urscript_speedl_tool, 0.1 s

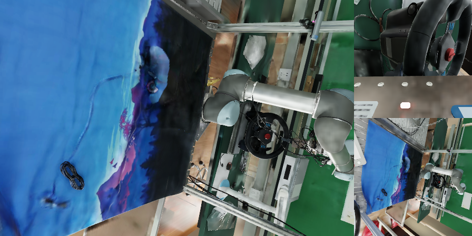R 1417 294 -582, -1 100 0, -95 -1 32, 31. Camera 577, 75 58 -33, 61 -79 0

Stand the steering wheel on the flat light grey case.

speedl(in_tool([-0.003, -0.001, 0.011, 0.00, 0.00, 0.00]), a=5)
rq_move(255)
